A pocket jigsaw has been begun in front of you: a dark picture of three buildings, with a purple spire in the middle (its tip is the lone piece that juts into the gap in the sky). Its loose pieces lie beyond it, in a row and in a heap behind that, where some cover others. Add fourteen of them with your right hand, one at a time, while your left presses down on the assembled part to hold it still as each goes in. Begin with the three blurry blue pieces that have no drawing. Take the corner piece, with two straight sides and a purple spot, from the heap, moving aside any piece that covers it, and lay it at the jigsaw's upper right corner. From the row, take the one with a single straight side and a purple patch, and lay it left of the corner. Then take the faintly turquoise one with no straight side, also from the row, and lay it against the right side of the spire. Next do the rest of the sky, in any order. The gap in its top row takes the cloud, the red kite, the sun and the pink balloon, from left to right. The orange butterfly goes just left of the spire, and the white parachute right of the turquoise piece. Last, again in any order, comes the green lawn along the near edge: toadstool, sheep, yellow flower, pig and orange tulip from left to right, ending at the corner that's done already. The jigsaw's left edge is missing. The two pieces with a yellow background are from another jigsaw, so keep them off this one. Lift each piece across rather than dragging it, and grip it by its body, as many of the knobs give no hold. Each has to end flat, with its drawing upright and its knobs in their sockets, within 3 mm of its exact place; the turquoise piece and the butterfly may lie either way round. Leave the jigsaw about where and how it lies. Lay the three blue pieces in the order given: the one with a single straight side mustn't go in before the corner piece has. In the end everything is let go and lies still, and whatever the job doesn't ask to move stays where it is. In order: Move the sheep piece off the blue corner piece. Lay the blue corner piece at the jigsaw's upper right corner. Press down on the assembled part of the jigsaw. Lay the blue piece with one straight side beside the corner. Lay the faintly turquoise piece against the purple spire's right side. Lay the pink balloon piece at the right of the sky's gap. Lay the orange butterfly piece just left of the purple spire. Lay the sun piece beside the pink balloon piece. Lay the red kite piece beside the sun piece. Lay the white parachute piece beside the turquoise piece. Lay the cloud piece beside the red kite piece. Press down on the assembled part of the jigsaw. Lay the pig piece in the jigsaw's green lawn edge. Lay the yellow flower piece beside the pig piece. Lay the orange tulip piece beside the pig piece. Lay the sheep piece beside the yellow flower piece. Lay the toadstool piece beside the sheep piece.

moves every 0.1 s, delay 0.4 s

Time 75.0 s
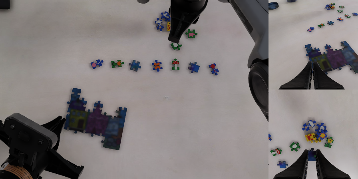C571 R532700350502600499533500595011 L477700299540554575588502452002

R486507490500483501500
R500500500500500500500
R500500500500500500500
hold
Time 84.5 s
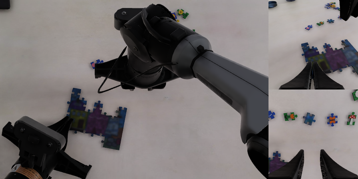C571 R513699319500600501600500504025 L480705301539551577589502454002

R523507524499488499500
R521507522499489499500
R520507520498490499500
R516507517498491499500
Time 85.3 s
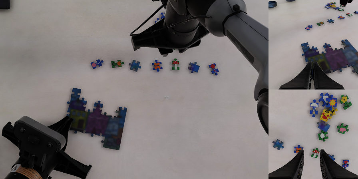C571 R528700336500600501596500529025 L480705301539551577589502454002

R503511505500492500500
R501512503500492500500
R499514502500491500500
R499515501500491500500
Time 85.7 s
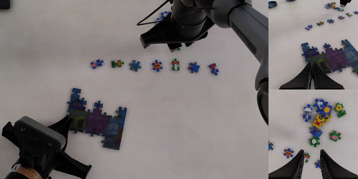C571 R531702339501600500592499539025 L480705301539551577589502454002

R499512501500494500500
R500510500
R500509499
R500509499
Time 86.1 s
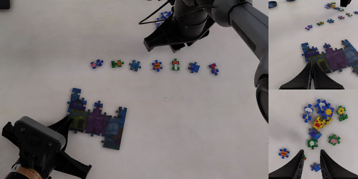C571 R532704340501600499588500547025 L480705301539551577589502454002

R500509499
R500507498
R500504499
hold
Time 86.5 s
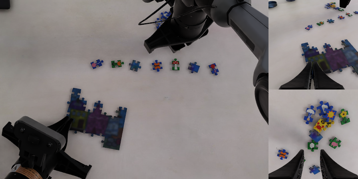C571 R532705340501600499586500551025 L480705301539551577589502454002

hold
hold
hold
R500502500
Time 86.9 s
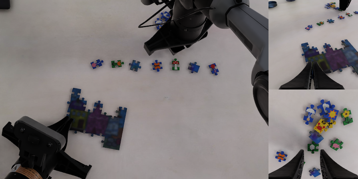C571 R532707340501600499586500551025 L480705301539551577589502454002

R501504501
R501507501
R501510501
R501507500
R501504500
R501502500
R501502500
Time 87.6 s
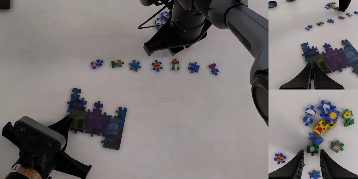C571 R532708340501600499586500551025 L480705301539551577589502454002

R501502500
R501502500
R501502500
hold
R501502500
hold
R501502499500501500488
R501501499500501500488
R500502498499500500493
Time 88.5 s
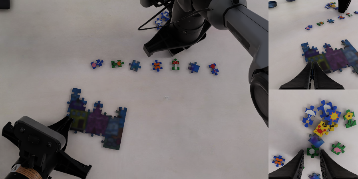C571 R532709340501600499586500551025 L480705301539550577589502454002

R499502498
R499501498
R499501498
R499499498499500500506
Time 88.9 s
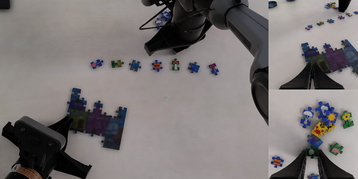C571 R532709341500600500586500551017 L480705301539550577589502454002

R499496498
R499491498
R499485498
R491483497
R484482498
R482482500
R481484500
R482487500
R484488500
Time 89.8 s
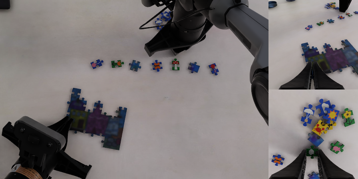C571 R532709340501600498586500550017 L480705301539550577589502454002

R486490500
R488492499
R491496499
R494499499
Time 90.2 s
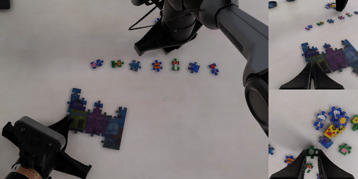C571 R527707340500600499586500551017 L480705301539550577589502454002

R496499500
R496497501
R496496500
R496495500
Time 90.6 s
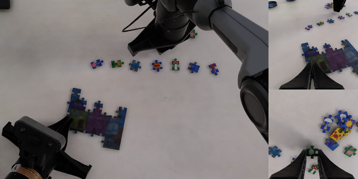C571 R524707339500600499586500551017 L480705301539550577589502454002

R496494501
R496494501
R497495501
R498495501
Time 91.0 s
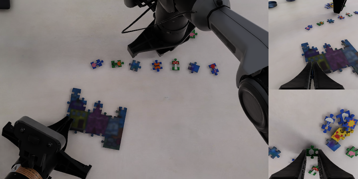C571 R524708339501600499586500551017 L480705301539550577589502454002

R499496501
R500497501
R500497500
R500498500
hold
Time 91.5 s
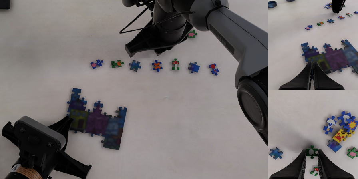C571 R523707339500600499586500551017 L480705301539550577589502454002

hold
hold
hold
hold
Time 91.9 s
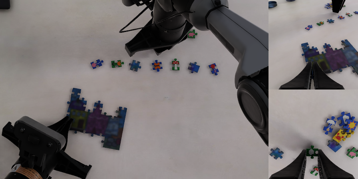C571 R523707339500600499586500551017 L480705301539550577589502454002

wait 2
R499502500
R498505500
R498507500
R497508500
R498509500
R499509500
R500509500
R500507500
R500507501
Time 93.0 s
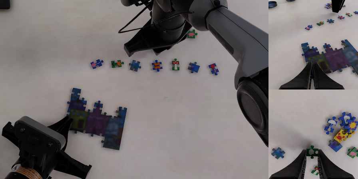C571 R523707339500600499586500551017 L480705301539550577589502454002

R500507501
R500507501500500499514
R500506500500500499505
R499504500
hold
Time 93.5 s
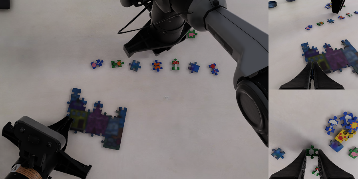C571 R523707339500600499586500551017 L480705301539550577589502454002

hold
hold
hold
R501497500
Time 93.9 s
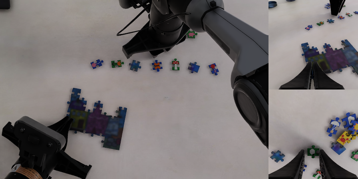C571 R522709339500600499586500550023 L480705301539550577589502454002

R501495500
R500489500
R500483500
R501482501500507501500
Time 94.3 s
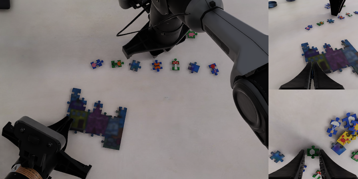C571 R522709339501600499586500551023 L480705301539550577589502454002

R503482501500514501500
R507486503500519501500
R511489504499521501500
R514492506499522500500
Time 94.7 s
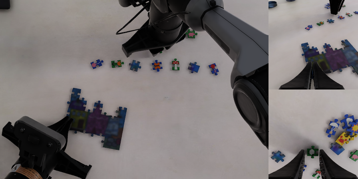C571 R522707340501600499587500550023 L480705301539550577589502454002

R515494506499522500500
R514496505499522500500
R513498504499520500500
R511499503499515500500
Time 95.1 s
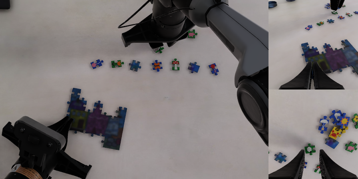C571 R523705341500600500594500533023 L480705301539550577589502454002

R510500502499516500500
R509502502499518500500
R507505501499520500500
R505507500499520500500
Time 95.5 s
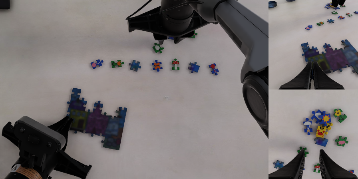C571 R526704343500600500599500510023 L480705301539550577589502454002

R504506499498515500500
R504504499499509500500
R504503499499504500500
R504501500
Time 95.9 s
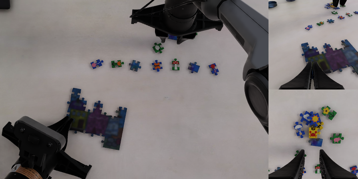C571 R528705343500600500600500491023 L480705301539550577589502454002

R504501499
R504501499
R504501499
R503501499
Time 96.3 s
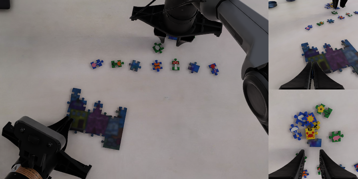C571 R528706343500600499598500482023 L480705301539550577589502454002

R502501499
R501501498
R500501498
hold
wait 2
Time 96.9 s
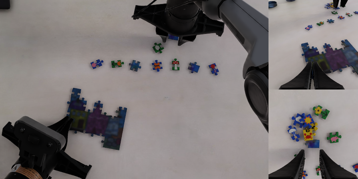C571 R529706344500600499598500481023 L480705301539550577589502454002

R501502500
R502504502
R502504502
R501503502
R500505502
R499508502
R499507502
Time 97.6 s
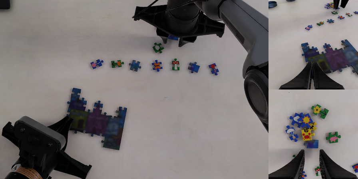C571 R529707343500600498598499481023 L480705301539550577589502454002

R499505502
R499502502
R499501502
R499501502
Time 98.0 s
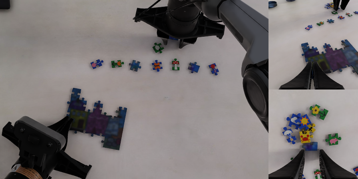C571 R530709343501600498598499480023 L480705301539550577589502454002

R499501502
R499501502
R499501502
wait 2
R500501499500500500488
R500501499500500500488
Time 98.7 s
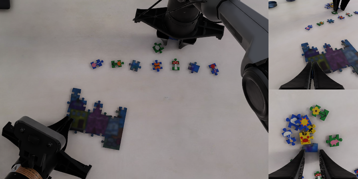C571 R530709344500600498598499480023 L480705301539550577589502454002

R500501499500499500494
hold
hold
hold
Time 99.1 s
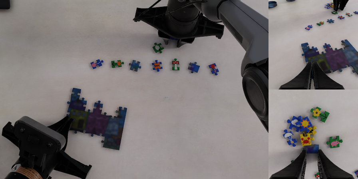C571 R530709344500600499598500480016 L480705301539550577589502454002

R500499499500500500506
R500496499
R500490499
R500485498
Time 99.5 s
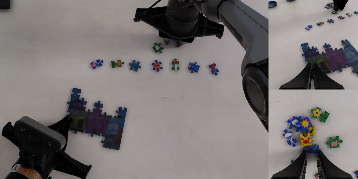C571 R530709344500600499598500481015 L480705301539550577589502454002

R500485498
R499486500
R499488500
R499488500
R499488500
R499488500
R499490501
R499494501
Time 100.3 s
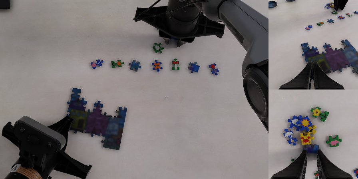C571 R530709344500600499598500481015 L480705301539550577589502454002

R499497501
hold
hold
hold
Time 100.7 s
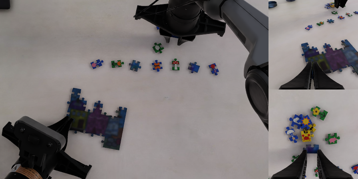C571 R530706344500600499598500481015 L480705301539550577589502454002

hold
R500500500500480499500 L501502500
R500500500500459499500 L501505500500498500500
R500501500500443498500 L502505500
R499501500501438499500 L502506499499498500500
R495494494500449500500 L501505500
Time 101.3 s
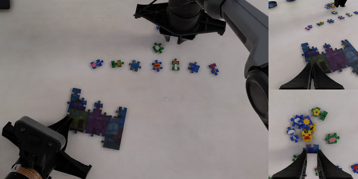C571 R530706344500600500599500483015 L480705301539550577589502454002

R490489487500461501500 L500505499499498500500
R483490475499473500500 L499506499
R478494466499478500500 L499506499
R476498463499481499500 L499506499
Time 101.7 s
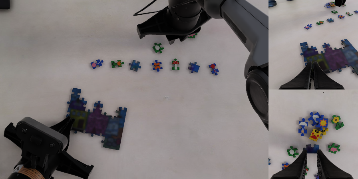C571 R530705344501600499592500540015 L481706301538551577589502455002

R475501463500482500500 L500504499
R475503464501482500500 L500503499
R476504467501483500500 L500502500
R476504467501483500500 L500502500
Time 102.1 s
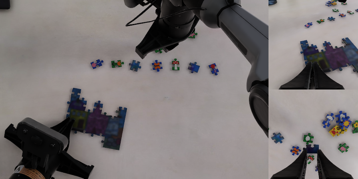C571 R525701337500600499574501567015 L480707300538551577589502455002

R478504470501485500500 L500502500
R480504473501486500500 L500502500
R484504478501488500500
R490503486501492500500
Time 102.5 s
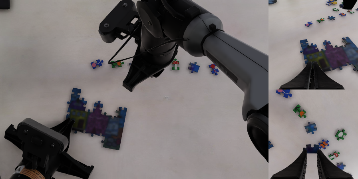C571 R517701324501600498560501580015 L480707300537551577590502456002

R493506489501491500500 L500502499
R494508491501489500500
R494509491501487500500
R495508492501488500500
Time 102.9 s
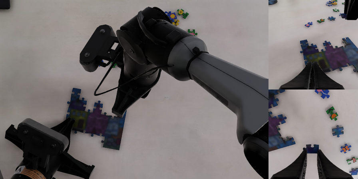C571 R511701315501600498548501588015 L481707300537551578590501456002

R497507495501491500500
R499508497501491500500
R500510499501489499500
R501512499501487499500
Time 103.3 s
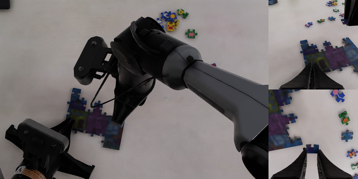C571 R509702312501600499538501593015 L481707301537551578590502456002

R501513499501486499500
R502513499500490499500
R502511498500494499500
R502509498500497499500
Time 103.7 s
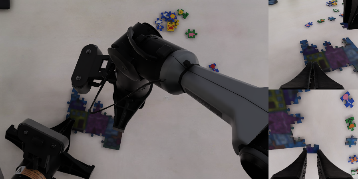C571 R508703311501600500528500596015 L481707301537551578590502456002

R502508498
R502508498 L499502499
R502508499 L499502499
R502507499
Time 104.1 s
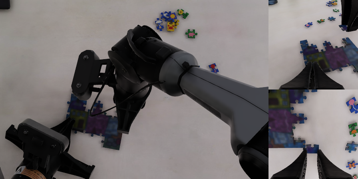C571 R507704311500600500519500598015 L481707301537551578590502456002

R501504499 L499502499
R501502500 L499502499
hold
L499502499
